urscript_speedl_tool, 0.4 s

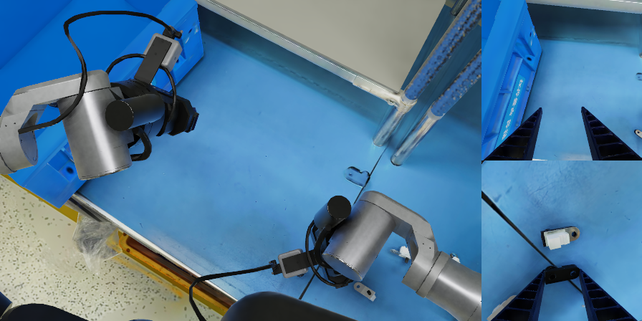R 156 1115 122, -14 99 -4, -29 0 96, 47. L -105 891 347, 27 84 46, 91 -6 -42, 56. Camera 1132, 0 96 27, 100 0 0

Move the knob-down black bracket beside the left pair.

speedl(in_tool([-0.001, -0.001, 0.001, 0.00, 0.00, 0.00]), a=5) # right
rq_move(249) # right
speedl(in_tool([-0.154, 0.109, 0.054, -0.50, 0.59, 0.40]), a=5) # left
rq_move(116) # left
